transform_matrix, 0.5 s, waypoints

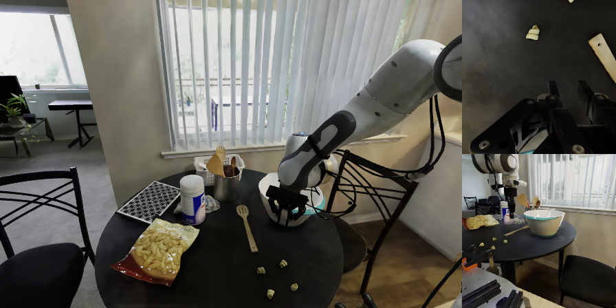R 477 141 158, -1 7 -100, 68 74 4, 26. Camera -89 521 736, 87 -26 -42, -28 -96 2
matrix: -0.736 0.676 -0.007 0.477 0.675 0.735 0.065 0.141 0.049 0.043 -0.998 0.158; gripper: 0.026

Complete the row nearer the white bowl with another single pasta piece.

matrix: -0.692 0.721 -0.023 0.567 0.712 0.688 0.138 0.076 0.115 0.079 -0.990 0.205
